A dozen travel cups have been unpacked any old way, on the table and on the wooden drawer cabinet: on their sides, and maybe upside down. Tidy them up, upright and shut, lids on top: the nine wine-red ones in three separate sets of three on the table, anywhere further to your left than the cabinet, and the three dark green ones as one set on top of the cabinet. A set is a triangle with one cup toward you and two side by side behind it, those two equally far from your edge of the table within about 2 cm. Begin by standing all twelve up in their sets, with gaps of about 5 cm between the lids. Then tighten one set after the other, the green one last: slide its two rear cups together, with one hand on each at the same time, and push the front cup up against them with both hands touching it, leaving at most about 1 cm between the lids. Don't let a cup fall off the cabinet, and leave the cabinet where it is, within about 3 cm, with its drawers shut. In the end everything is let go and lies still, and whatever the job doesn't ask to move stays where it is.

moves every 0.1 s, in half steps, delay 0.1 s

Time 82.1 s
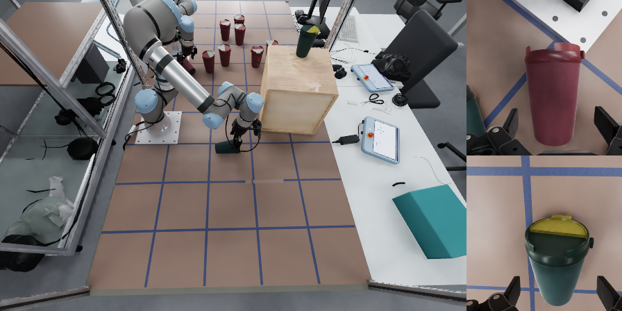C561 R503732392469595498506500400089 L424732562479595524575500566088

R474576498 L483576520
R479564498 L485564519
R486544498 L489544513
R490528498 L493528508
R496514500500498500460 L496514505500500500460
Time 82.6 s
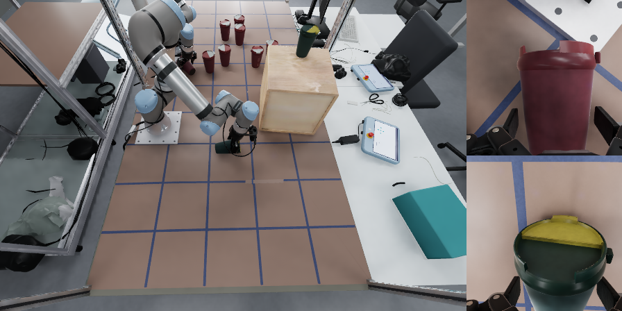C561 R499743392469595498506500400089 L422743565479595524575500566088

R499504498500498500460 L499504503500500500460
R500500500500498500460 L501500502500500500460
hold
R500498500500500500460 L500500500500500500460
R500498500500500500460 L500500500500500500460
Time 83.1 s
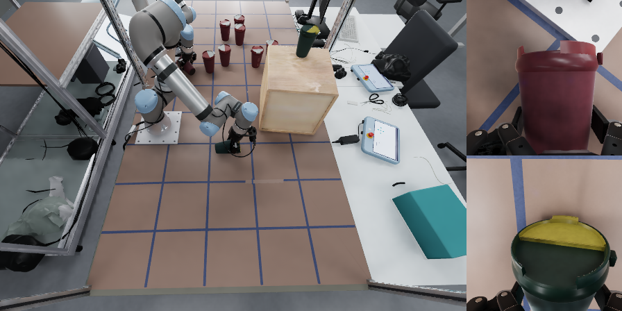C561 R499744392469595498507500400078 L421744565478595524575500566076

R500498500500500500460 L500500500500500500460
R503460501 L508464489499494498460
R505420502 L516428478496486497490
R521366505500494496490 L540400443494462492490
R533326508500490491490 L563382413490440489490
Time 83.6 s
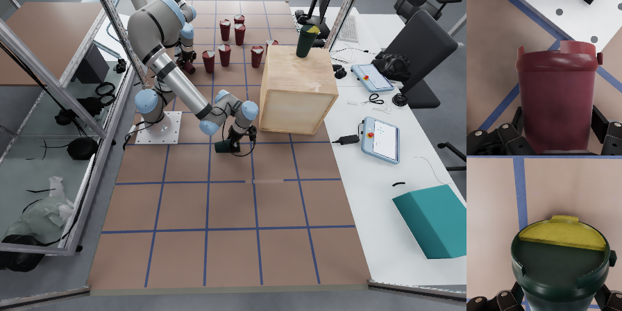C561 R499742392469595498507500400078 L422742565478595524574500567076

R553300515502484486490 L587388390493420490490
R568288523502478481490 L607396375495408491490
R590288530504472478490 L624414370500400500490
R604290536506466472490 L636430371502396508490
R620298541509460469490 L655452377502396512490
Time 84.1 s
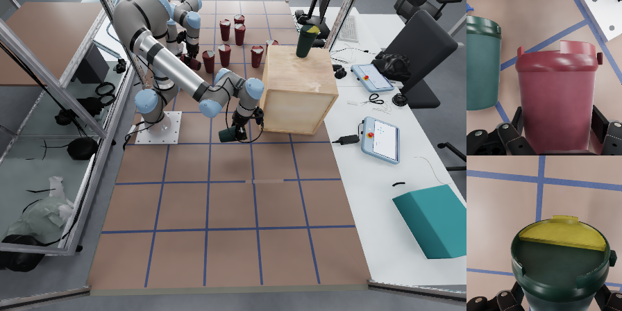C561 R507712395476597496516500401078 L435725548476596511541500591076

R633304544510456463490 L669470383501396515490
R644312547513450460490 L689494416501400511490
R651318548516446456490 L704510446500404509490
R657326552521442453490 L714528486500410504490
R662332556526440450490 L719538515499414503490
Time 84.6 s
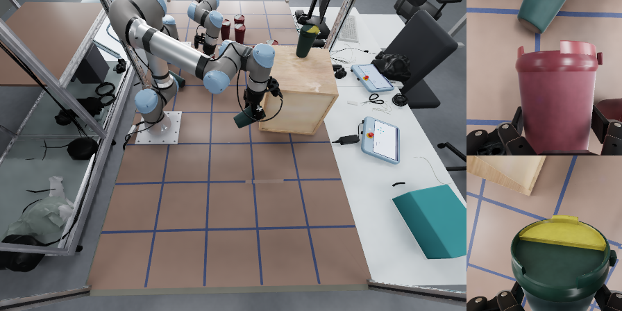C561 R527684401495600499538501408079 L461721533468595496489500599076

R659340569533440447490 L700562534500424500490
R655344582539442444490 L678580543500434500490
R647350602544448441490 L632598538500452500490
R642356618548454441490 L594608530500466500490
R640368635553460441490 L558598520500480500490
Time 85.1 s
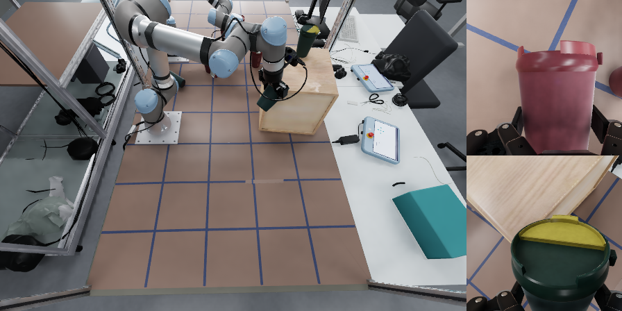C561 R551660412520596519564502423078 L489730537471594485454500589076

R639378647557464444490 L532586510500488500490
R644400657559468445490 L514562506500494500490
R648418664560468446490 L505540502
R652446664560470451490 L503524501
R653466662560470455490 L500514500
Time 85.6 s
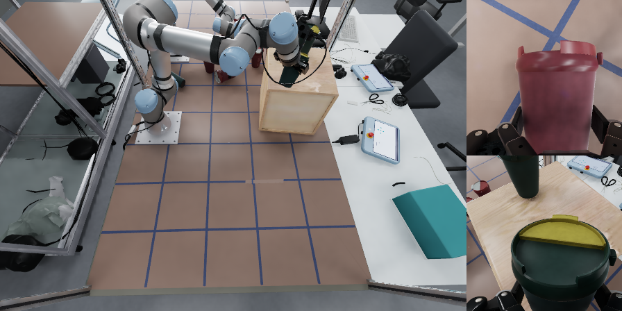C561 R570645432538579547577501436078 L494741539472594483448500585076

R643490647556472460490 L500508500
R632506634552474466490 L500504500
R607526607543478474490
R586538584532482479490
R558534556522488486490
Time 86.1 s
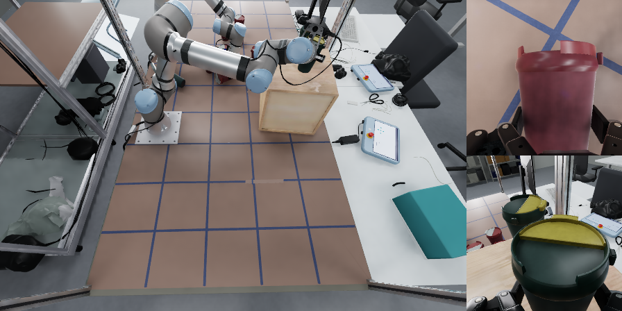C561 R591642454543553573586501448078 L494743539472594483447500585076

R535526534513492491490
R519516519507496496490
R510508511
R505504506
R504500503
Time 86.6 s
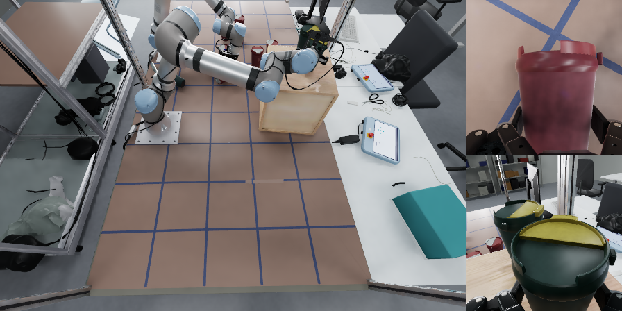C561 R598646460542543580588501453078 L494743539472594483447500585076

hold
hold
hold
hold
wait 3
R499510498500502500490 L500502500500500500514
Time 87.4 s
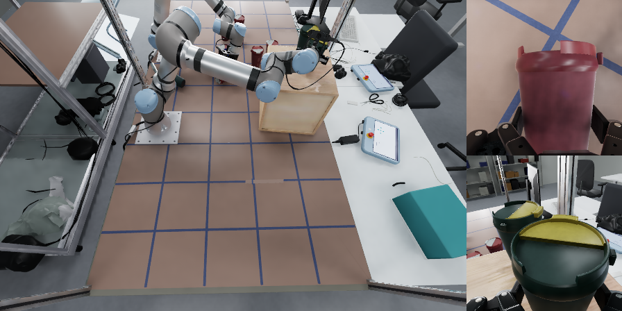C561 R599646461542543580588501453078 L494742539472594483447500585076

R499518498 L500502500500500500512
R499524498501504497490 L500504500500500500512
R499526498 L500504500500500500512
R499522498 L500508500509500486512
R499516498 L498514501518500470500
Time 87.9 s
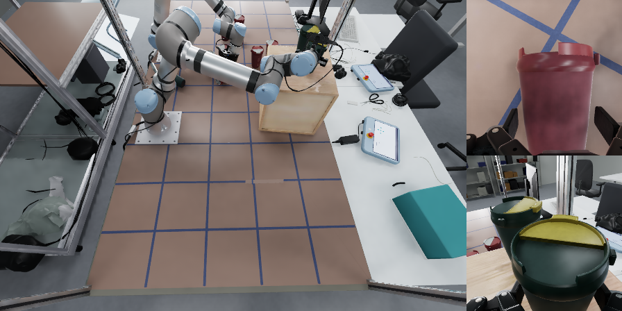C561 R599649461543543579588501452078 L495742539473595483447501585088

R500510500500502500514 L496514502532500449500
R500506500500502500510 L496508500542500433500
R499502498500502500510 L495504498546500427500
R497502499500500500510 L494498497545498425500
R480484470500500500510 L494496497540498434500
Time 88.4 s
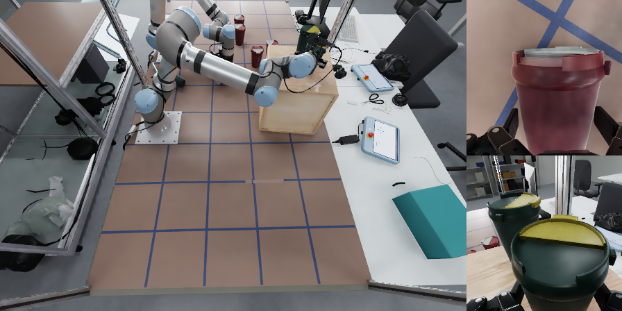C561 R599650461544542579587501451079 L495744539493600496448500585088

R463468442 L491494496533498442500
R421462435489498506500 L492494497524500459500
R386460440479494511500 L493496499516500474500
R340474474463486519500 L493498499509500486460
R307490510450480526500 L496500500503500494460
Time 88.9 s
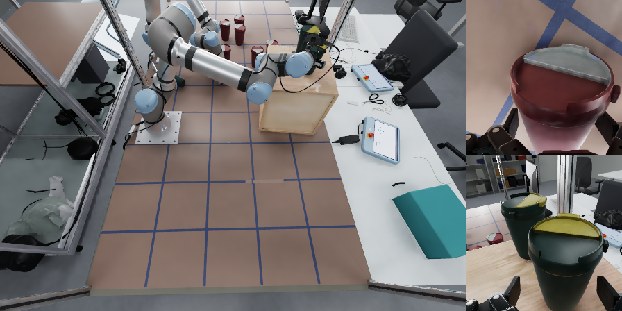C561 R591646454543546578588500452089 L494743539525596515447500585088

R288506547443466525500 L496500500504500498460
R276520573442454523500 L496502500
R277528595445442520500 L496502502500500500460
R280532609446434517500 L496500502500500500460
R286534622446432512500 L496498502500500500460
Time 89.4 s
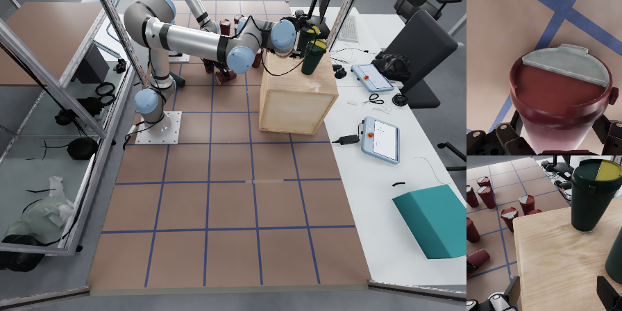C561 R561647461523571567595500468089 L494743538526595516447500585078

R291536631444432509500 L496498500
R296540637442434505500
R301544639442436501500
R315556634447438498500
R327564627454442494500
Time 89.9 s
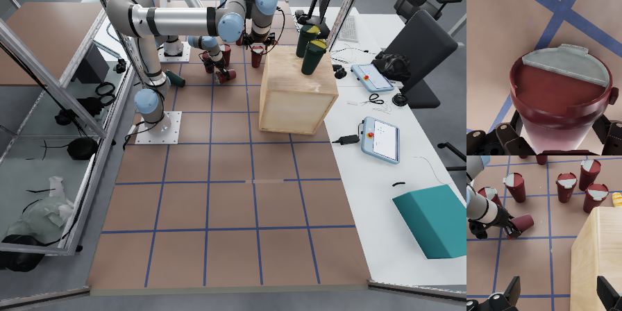C561 R530653481499588547600500503089 L493743538527595516448501585078

R361578606465450493500
R390588584475460495500
R427572556485472497500
R455550535492484497500
R476530519495490498500
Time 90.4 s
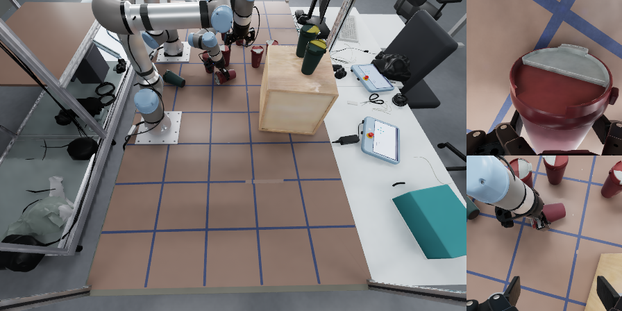C561 R510664496492595530596500526089 L493743539526595516447500585078

R488514508
R496506505
R496504502
hold
hold
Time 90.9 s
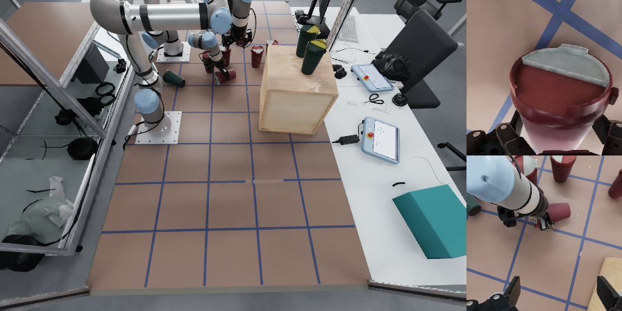C561 R508667497492596528596500530089 L493743539526595516448500585078

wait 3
L501460502499500503490
L501418502498502505490
L501372506489508522490
L500336509479516538490
L498342517469524559490
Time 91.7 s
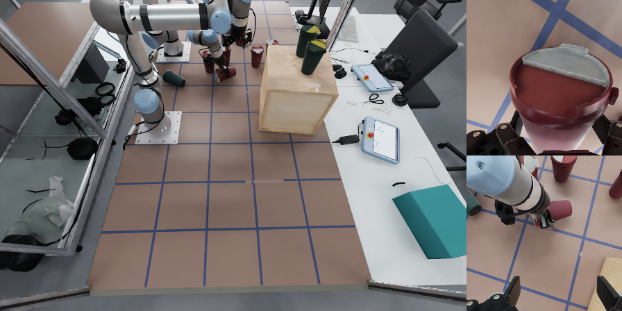C561 R508667497492596528595500530089 L493735539523596514448500586078

L495356525462532574490
L490384532459538586490
L488406538457542592490
L488430538462546596490
L490450537466548599490
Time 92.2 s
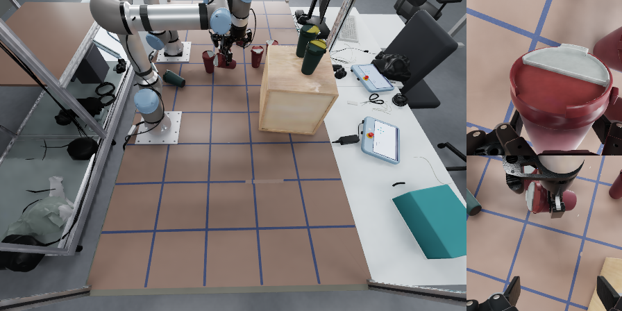C561 R508667497492596528595500530089 L493717542491600498462498592078

L492468533472546602490
L492480529475544605490
L494494523479536608490
L497506520484530608490
L497542515489522596490
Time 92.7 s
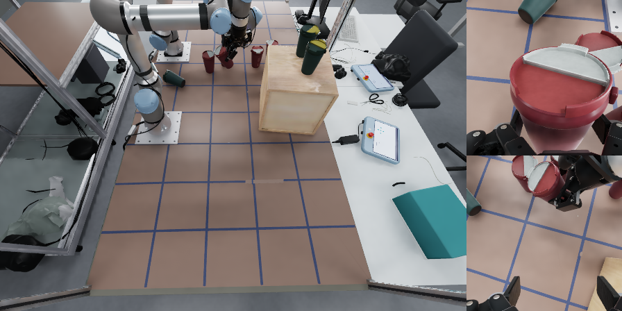C561 R508667497492596528596500530089 L491712548436577493488499599078

L499574512491514583490
L499592507495508561490
L500602504496504540490
L499580503499502523490
L501554502499502512490
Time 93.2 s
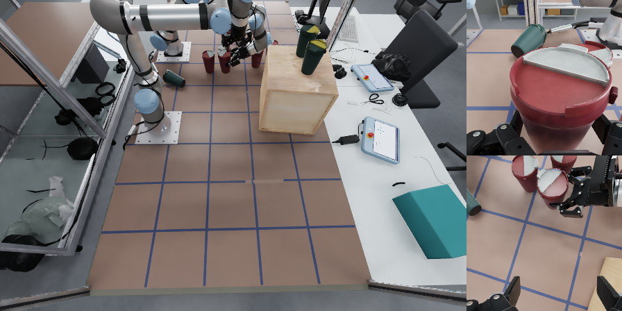C561 R508667497492596528596500530089 L491722549411546496496500600078

L500530500499500507490
L500516500
L500508500
hold
hold
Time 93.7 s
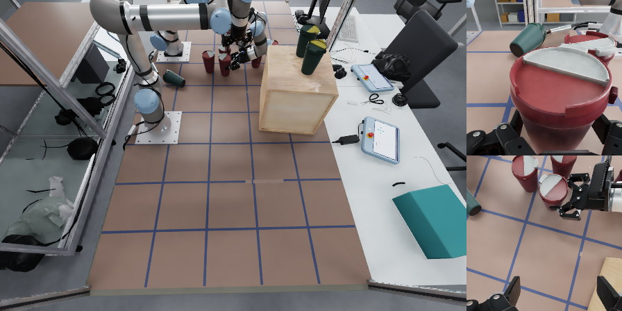C561 R508667497492596528596500530089 L491727549409542496496500600078

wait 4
L500508500
L500516500502502499490
R460502514 L500522500
R419502526497498499500 L500526500
R367522544489494497500 L498524501
R328540555480488492500 L498520501
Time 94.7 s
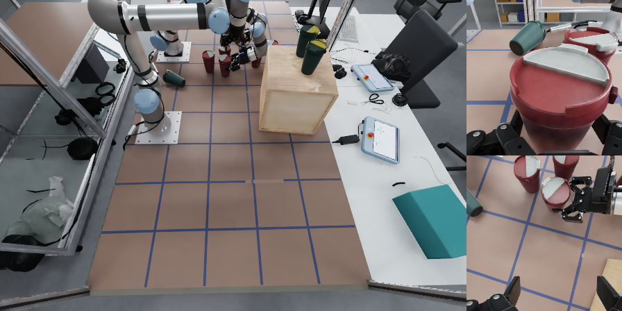C561 R504667499492596527595500530089 L491729549409542497496500600078

R305568562472478490500 L498514501500502500514
R294590563469470487500 L498510501500502500510
R290604564469464487500 L498506501500502500510
R289612562470460486500 L500504500500502500510
R286612561472458485500 L530488501500502500510
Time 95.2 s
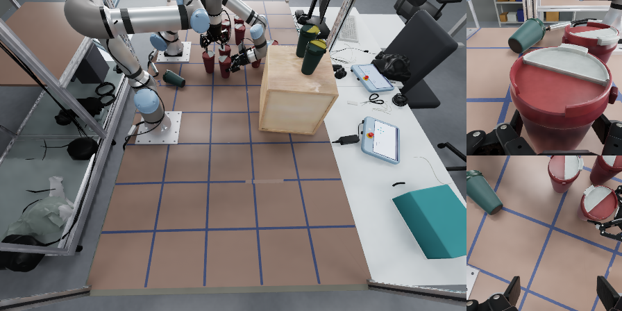C561 R476677508494599513591500541089 L491731550409542497497500600084

R285608559473458482500 L559474501
R282604558469458480500 L585444526501494488500
R281598559467460474500 L599418552500488478500
R283600560466456473500 L593394594503474462500
R286602561467454470500 L581376627506460450500
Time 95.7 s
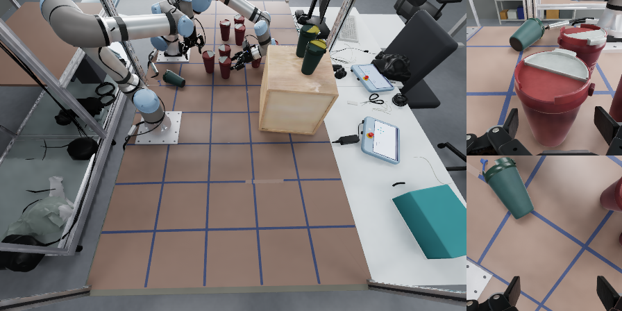C561 R444693518502600497580500560089 L499726552411545496496500600088

R293612562471450470500 L557374653511444443500
R300620561475446473500 L533378672515430438500
R320624557480446474500 L511386679521420440500
R337626550485446479500 L497392682523412441500
R372618539489454483500 L500400682529412442500
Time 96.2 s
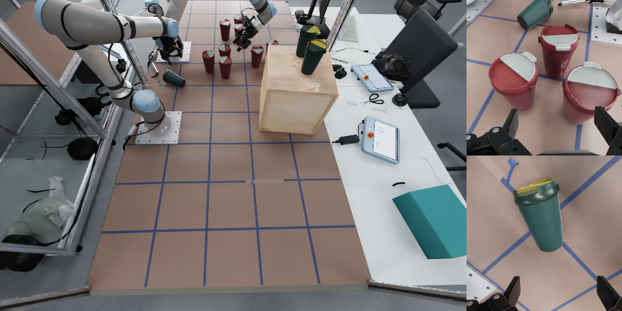C561 R416708527518597486564500577089 L508710572428567479471500596088

R402612528493462486500 L508406685534412444500
R437582517495474491500 L516430679538420447500
R462556509497484495500 L520452674542426451500
R479532504498492496500 L518488648538440460500
R491516500 L516516627535450468500
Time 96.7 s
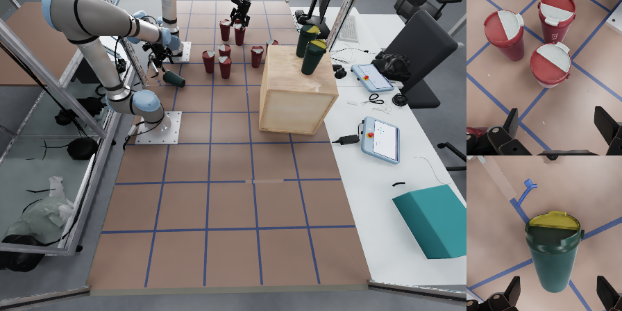C561 R400724532528595486546499589089 L510696601467589469431500572088

R496508500 L511520587525466478500
R499504498 L506518555516478487500
L502510530508488494500
L501504515504494495500
L499502507
